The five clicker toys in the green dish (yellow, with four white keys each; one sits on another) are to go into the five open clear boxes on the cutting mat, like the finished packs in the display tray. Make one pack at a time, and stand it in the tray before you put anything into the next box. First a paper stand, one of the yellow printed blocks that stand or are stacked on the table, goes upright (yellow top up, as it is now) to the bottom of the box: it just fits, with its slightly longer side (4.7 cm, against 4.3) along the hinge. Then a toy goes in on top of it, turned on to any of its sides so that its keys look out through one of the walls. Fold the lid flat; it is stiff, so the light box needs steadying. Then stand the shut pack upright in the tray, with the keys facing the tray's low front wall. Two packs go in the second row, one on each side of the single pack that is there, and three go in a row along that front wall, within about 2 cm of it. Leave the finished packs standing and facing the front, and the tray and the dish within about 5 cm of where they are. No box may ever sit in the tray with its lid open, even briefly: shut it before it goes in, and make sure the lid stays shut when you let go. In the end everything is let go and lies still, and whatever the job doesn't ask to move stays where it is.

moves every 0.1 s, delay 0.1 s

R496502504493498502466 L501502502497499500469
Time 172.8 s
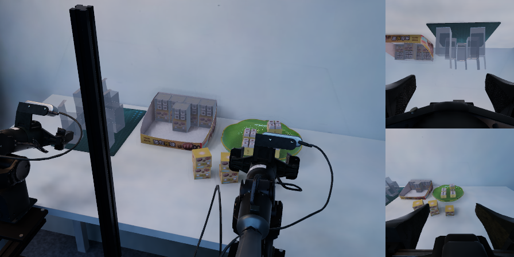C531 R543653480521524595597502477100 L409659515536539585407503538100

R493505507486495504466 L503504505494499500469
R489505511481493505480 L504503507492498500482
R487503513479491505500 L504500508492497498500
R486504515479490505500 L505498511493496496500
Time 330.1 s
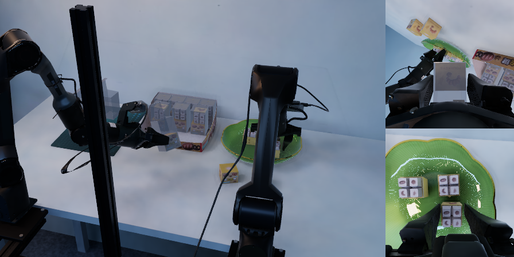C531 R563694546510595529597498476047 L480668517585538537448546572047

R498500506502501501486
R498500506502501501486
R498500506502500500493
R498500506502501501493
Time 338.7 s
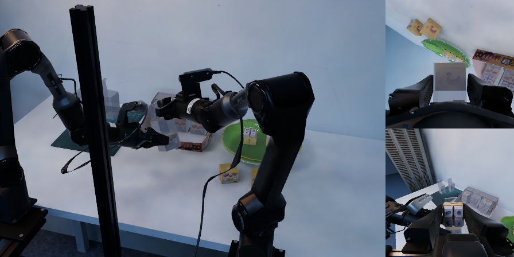C531 R483640520448528581585507553042 L480668517585538537448546572046

R493490505
R492494506
R492499507
R492501506
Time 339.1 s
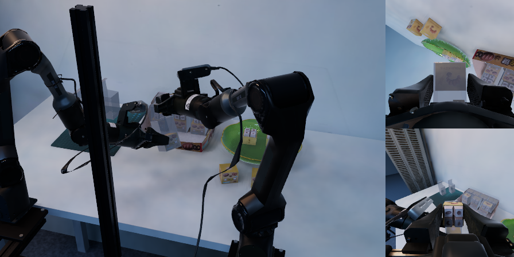C531 R481638521447528580584506553042 L480668517585538537448546572046

R492500507
R492498507502500503490
R493496507502500503490
R493496507502500503490
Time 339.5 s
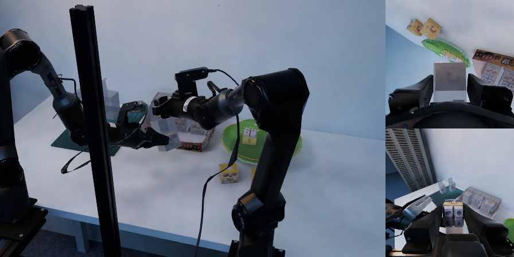C531 R480641523447530580584507553042 L480668517585538537448546572046

R492497508502500503490
R492497507502500503490
R492497508502500503490
R492498508502500503490
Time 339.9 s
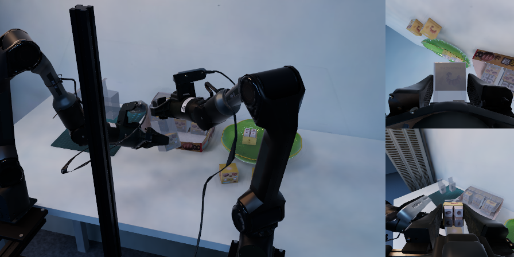C531 R479642524447530580584507553042 L480668517585538537448546572046

R493497507503500503490
R493497507503500503490
R492497508503500503490
R493497507502500503490
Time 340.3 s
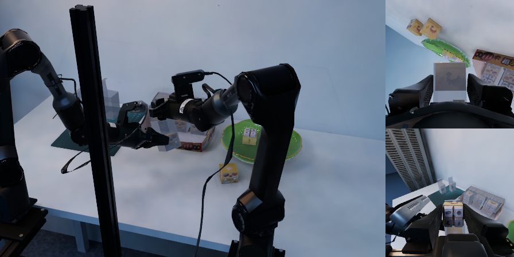C531 R478644526447529580584507553042 L480668517585538537448546572046

R493498507502500503490
R493499507502500503490
R493498507502500503490
R495498506502500503490
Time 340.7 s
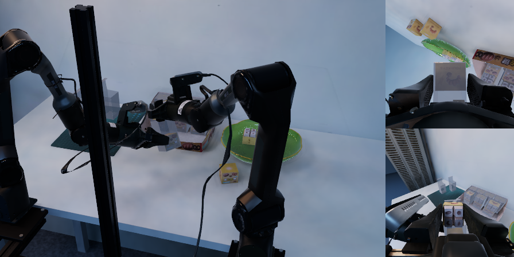C531 R477646527447530579584507554042 L480668517585538537448546572046

R496499506503500503490
R497499505503500503490
R498500505502500503490
R499502505
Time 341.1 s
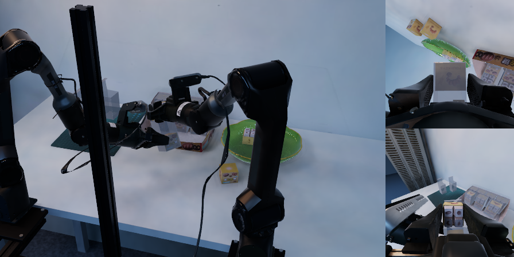C531 R476647528446529579584507554042 L480668517585538537448546572046

R500503505
R500503506
R501503507
R501502506
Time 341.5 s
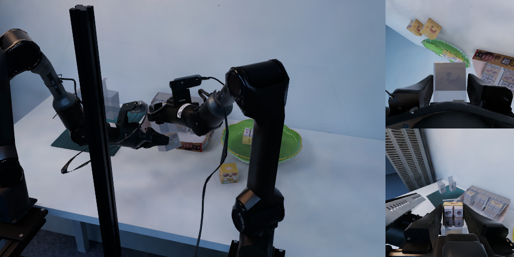C531 R476649529446529579584507554042 L480668517585538537448546572046

R501502505
R500502504502500502490
R500504501
R501505498
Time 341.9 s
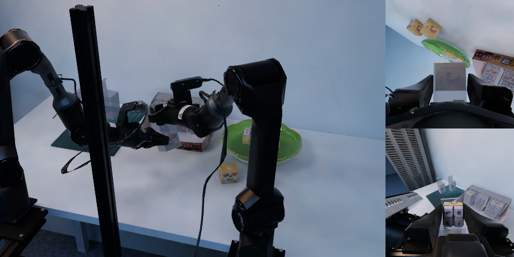C531 R477650530446528579584507554042 L480668517585538537448546572046

R501505497
R501505497
R500506498
R500506499
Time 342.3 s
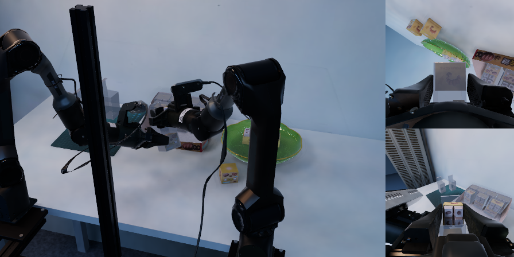C531 R477652529446527579583507555042 L480668517585538537448546572046

R500509499
R500512499
R501512499
R501514499 L501497500
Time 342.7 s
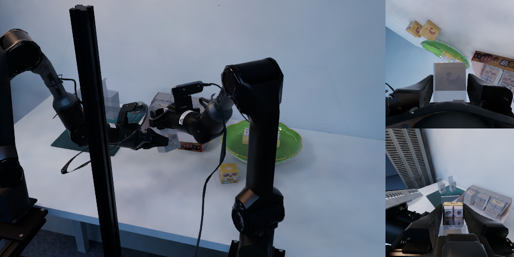C531 R477652529445525580583507555042 L480669517584540536447546572046

R501516498 L501496500
R501517498 L502496500
R502516498497501499490 L502495500
R500500500500500500490 L503494501
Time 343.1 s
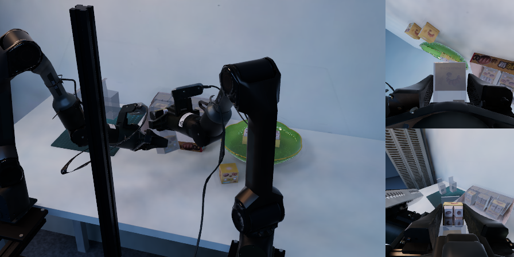C531 R476653529445523580583507555042 L479670517584541536447546571046

L503493501501501497490
R500502500 L503493501501501497490
R501502500 L503493501
R501502500 L503493501
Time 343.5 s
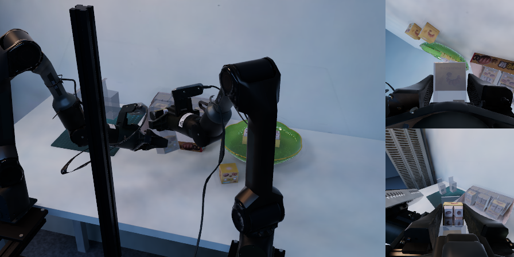C531 R476653529445523580583507555042 L479670517584541536447546572047

R501503500 L503493501
R501503500499500500514 L503493501
R501502500499500500512 L503493501
R500502500499500500507 L503493501
